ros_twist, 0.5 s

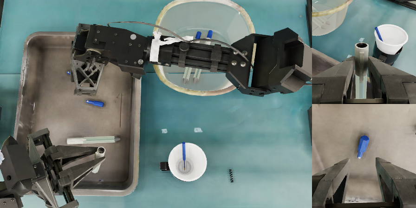R 131 179 55, 9 34 -94, -99 -2 -11, 30. L -86 105 178, 40 -85 -34, -88 -46 11, 14. Camera -157 -4 812, 26 0 -97, 1 -100 0

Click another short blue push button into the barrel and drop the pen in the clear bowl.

right_twist: {linear: {x: 0.003, y: -0.001, z: -0.002}, angular: {x: 0.00, y: 0.00, z: 0.00}}
right_gripper: {position: 0.031}
left_twist: {linear: {x: 0.000, y: 0.000, z: 0.000}, angular: {x: 0.00, y: 0.00, z: 0.00}}
left_gripper: {position: 0.000}
